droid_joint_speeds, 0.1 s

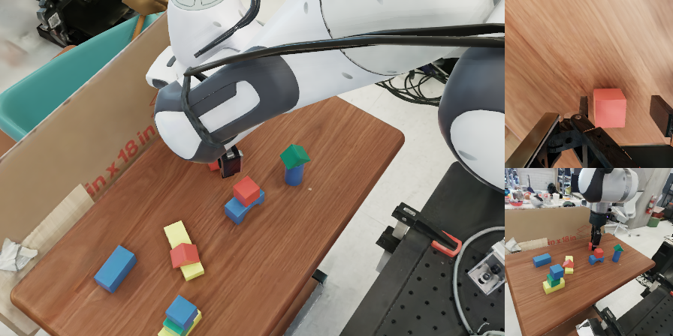R joints 5 46 -8 -101 9 145 -67, 644 -30 28, -3 0 -100, -85 52 2, 63. Camera 291 331 836, 32 -40 -86, -78 -62 0

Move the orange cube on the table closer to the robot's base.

[0.00, 0.00, 0.00, 0.00, -0.01, -0.01, 0.01, 0.29]
